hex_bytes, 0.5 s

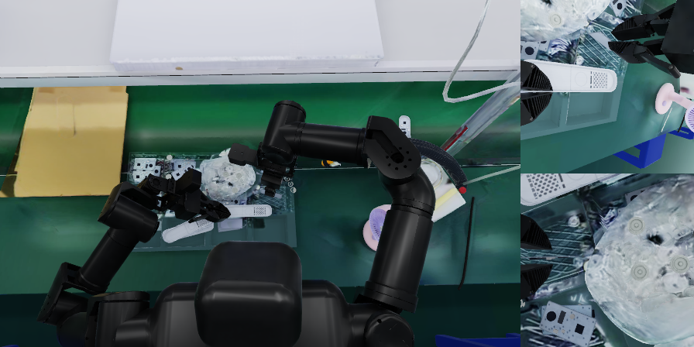R 40 1100 377, -3 100 -7, 30 8 95, 15. L -96 1076 291, 78 62 -11, 2 -20 -98, 1. Camera 1161, 1 93 36, 100 -1 0

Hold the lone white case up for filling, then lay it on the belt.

7FD80C8687FB8057E5D49800800800800800800FFF
